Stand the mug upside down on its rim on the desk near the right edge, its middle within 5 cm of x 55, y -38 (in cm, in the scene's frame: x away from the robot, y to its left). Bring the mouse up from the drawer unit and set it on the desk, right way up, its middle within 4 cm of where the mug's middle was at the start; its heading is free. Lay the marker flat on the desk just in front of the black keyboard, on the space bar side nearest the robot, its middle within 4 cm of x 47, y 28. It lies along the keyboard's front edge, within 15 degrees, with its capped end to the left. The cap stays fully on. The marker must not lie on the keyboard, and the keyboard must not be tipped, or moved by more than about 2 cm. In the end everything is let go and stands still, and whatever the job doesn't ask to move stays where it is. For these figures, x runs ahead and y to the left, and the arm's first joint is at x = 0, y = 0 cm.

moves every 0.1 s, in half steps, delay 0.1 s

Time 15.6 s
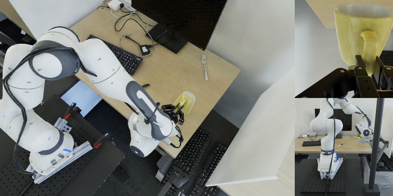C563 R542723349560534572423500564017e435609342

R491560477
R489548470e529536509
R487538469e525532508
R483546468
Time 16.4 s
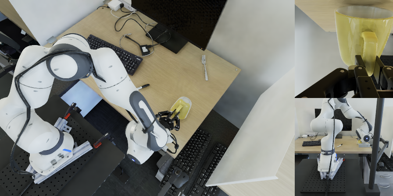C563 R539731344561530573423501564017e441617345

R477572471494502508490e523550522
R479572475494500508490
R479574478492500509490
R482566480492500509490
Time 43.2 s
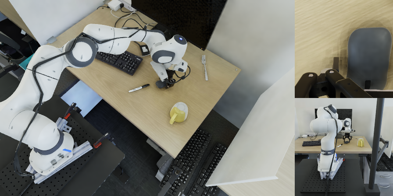C563 R526754403485598490454502589074e429645372

R436388483503504497500
R405404476504506498500
R388430470504506498500
R380456463505506497500
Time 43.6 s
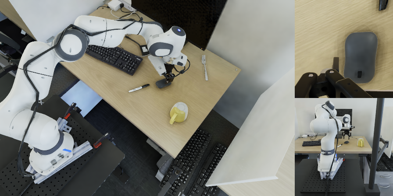C563 R520740403487599491456502590074e421636373

R377470458507506495500
R379476455508506494500
R386478456509506495500
R395478460509506495500
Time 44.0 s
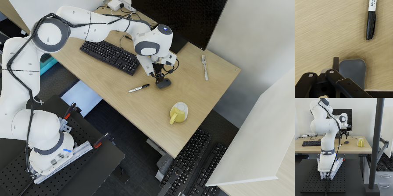C563 R505737399491599491459504591074e406624373

R409478466510506498500
R422480472511506499500
R437482476511506499500
R448482481511506499500
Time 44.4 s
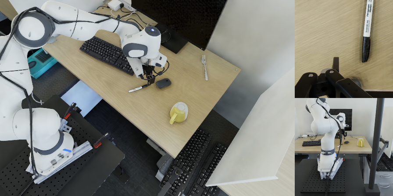C563 R496736396492599492460504591074e398618372

R456484484511504499500
R459486487510504498500
R460486488510504498500
R462488489508504499500
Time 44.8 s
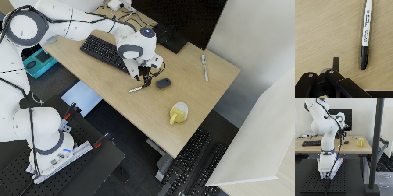C563 R493735395493600493460504592074e395615370

R462488489508506499500
R469488490510506500500
R475488492510504500500
R479490493510504500500
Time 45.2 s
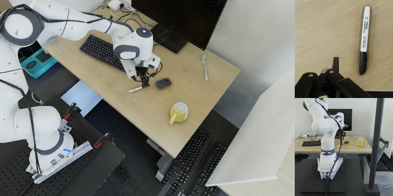C563 R490735394493600493461504592074e393614369

R484490494510504500500
R484490494508504499500
R485490496508504499500
R484492497508502499500
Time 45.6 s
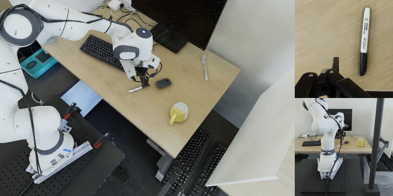C563 R490735394494600494461503592074e393613369

R484492497508502499500
R483492496507502501500
R484492494509504502500
R484492494509504502500
R484492494509504502500
R485490496509504502500
R484490497509504502500
R487490497507502501500
R487492500507502501500
R488494498506500499500
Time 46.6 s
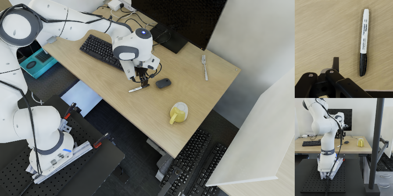C563 R490734394493600495462502592074e393613368

R488496498
R488496498
R490494497
R491494498
R491494498
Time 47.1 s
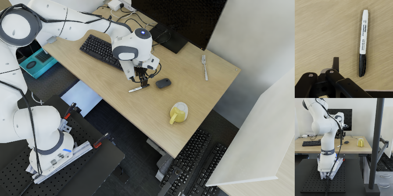C563 R489734394493600495462502593074e392612368

R493496499
R496496499
R496496499
R496496499
R493522499505500497469
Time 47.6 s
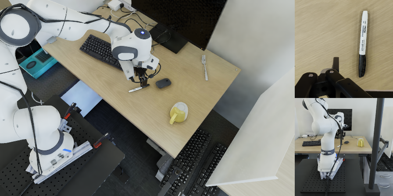C563 R489734394494600496462502593073e392612368

R492546501507500495469
R488570498505500494472
R490580497504498495483
R497578495502498494493
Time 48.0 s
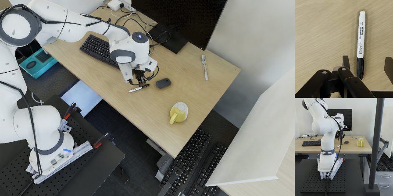C563 R486742395496600499464499593044e392614369

R506570492499498494500
R512558492
R514548493500496497500
R512542495501496496500
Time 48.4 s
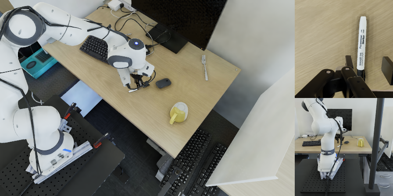C563 R485748394497600499464500593044e392616371

R513538497
R511536496
R509534495
R509534495
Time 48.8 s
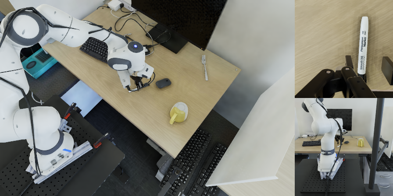C563 R485752395499600500464499593044e392618372

R512534495500498497500
R512528495
R512524495
R512520495
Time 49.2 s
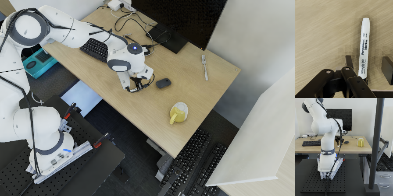C563 R485754394499600500464500593044e393619373

R511516496
R511516496
R511516496
R511516496
R511516496
R511514496
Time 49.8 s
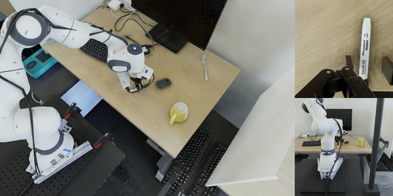C563 R485754394500600500464500593044e393619373

R511510499
R507506504
R505502507
R502500507
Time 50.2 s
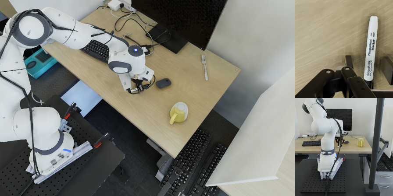C563 R487756393500600500463500593044e394621374

R501498506
R500498503
R500498503
R500498503
R500498503
R500498503
R500498503
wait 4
R499498502500500500460
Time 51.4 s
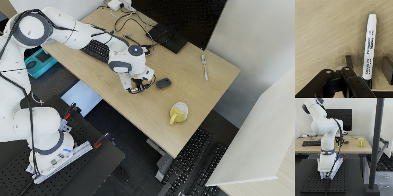C563 R487756394500600500463500593042e394621374

R499498502500500500460
R499498502500500500460
R497498500500500500469
R496500499500500500479
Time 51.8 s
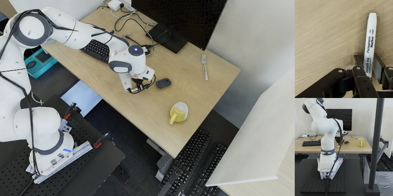C563 R487756394500600500463500593011e394621374

R496500499500500500489
R496500499500500500489
R496500499500500500489
R496500499
R496500499
R496500499
R496500499
R496500499
R496500499
R496500499
R496500499
R496500499
R496500499
R496500499
R496500499
R496476499499494502490
R496450499499490502490
R489412504499478502490
R479380503500466503490
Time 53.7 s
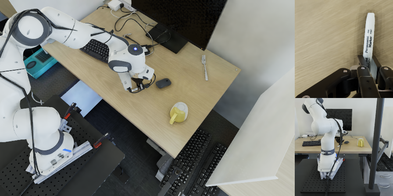C563 R488753395502600500459501591011e392619373

R456386513501456506490
R434404518501450508490
R418438521500448510490
R413464521498446509490
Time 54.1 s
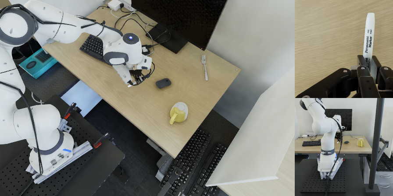C563 R482739400503600501440501580011e386611367

R414478523498444506490
R420482522497444503490
R426482524497444500490
R427482526499444502490
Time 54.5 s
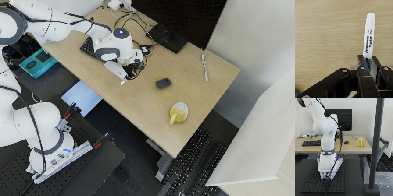C563 R469738405500600500420500560011e381606363

R429482530499444502490
R428482531499444502490
R429482532500444500490
R429482532500444500490
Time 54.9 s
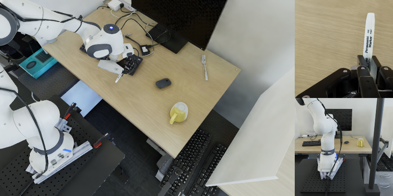C563 R456738411500600500405500532011e377603359

R432484532500444500490
R432484532500444500490
R436484533500444500490
R436484533500444500490
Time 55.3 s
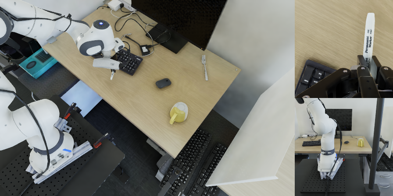C563 R445738417500600500400500505011e374601356

R438486534500444500490
R440486536500444500490
R441486537500444500490
R443486538500444500490
